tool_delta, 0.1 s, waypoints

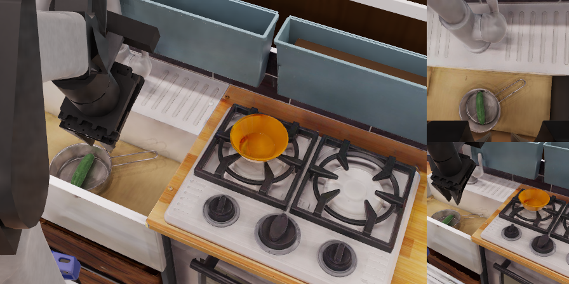R -156 590 441, 4 92 40, 93 11 -35, 26. Camera 613, 0 80 60, 100 0 0

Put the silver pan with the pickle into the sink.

R502497499503500500499
